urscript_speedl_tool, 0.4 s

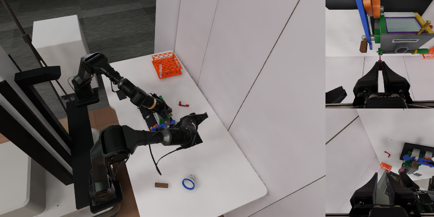R 128 732 536, 18 57 80, -87 47 -14, 21. L 31 793 622, 60 76 26, -39 -1 92, 8. Camera 959, 0 78 63, 100 0 0

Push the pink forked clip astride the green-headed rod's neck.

speedl(in_tool([0.000, 0.000, 0.000, 0.00, 0.00, 0.00]), a=5) # right
rq_move(201) # right
speedl(in_tool([0.006, 0.002, 0.012, 0.00, 0.00, 0.00]), a=5) # left
rq_move(255) # left
